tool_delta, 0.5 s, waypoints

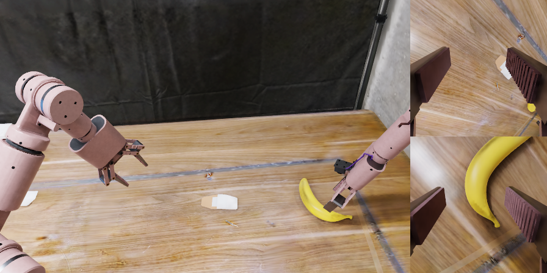R 308 683 545, -24 96 17, 57 0 82, 61. L -185 588 558, 29 91 29, 68 -41 61, 57. Camera 768, -2 65 76, 100 2 0

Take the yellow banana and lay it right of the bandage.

done
